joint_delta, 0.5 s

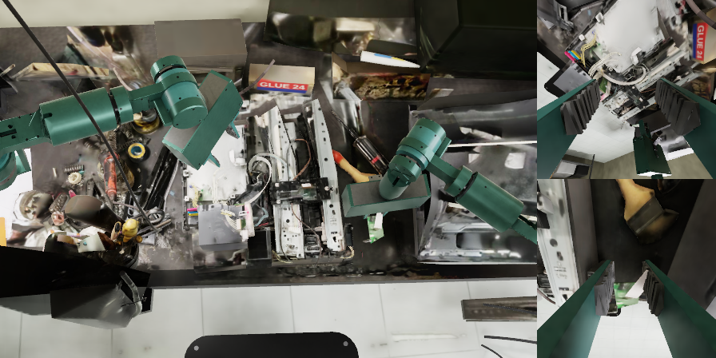R joints -55 70 46 -85 35 95 47, 405 -217 109, 7 0 -100, 11 -99 0, 30. L joints 0 81 11 -62 -100 68 -122, 495 87 259, 1 -20 -98, 82 -56 12, 59. Camera 33 14 1331, 34 -1 -94, -3 -100 0

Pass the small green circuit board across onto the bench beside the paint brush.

R498548502718514395403496 L503504498503497498500501
